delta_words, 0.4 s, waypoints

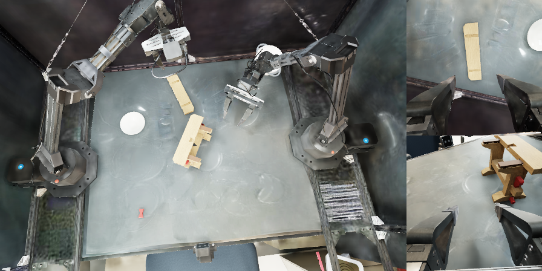R 95 846 342, -45 31 -84, -88 2 48, 53. L -117 721 504, 10 97 -22, -92 0 -40, 62. Camera 923, -1 95 31, 100 2 0

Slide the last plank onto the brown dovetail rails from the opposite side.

R left 19 down 13 near 3 tipaway 1 ccw 4 tipleft 1 open 1 L right 9 down 135 near 16 tipnear 1 ccw 2 open 1
